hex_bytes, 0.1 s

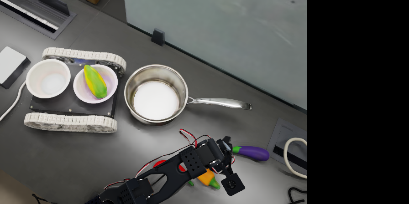R 212 602 66, 48 88 -7, 25 -6 96, 69. Camera 667, 3 93 35, 100 -3 0

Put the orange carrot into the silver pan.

8007F080180780380951D
